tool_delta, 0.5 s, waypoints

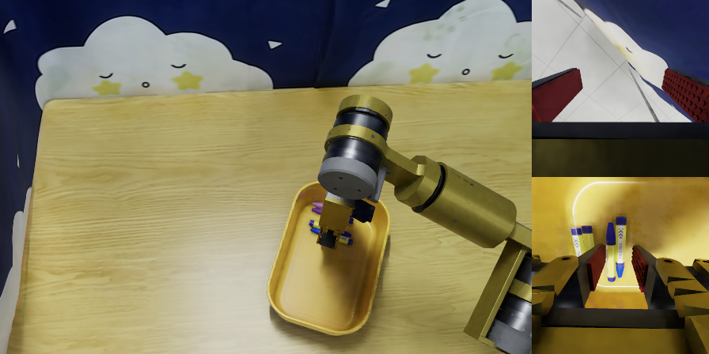R 111 907 376, -1 100 1, -33 0 -94, 31. L -425 645 299, 2 100 -5, 76 -5 -65, 83. Camera 934, 0 88 47, 100 0 0

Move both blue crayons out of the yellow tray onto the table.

R500501506500500500502 L500500500500500500500
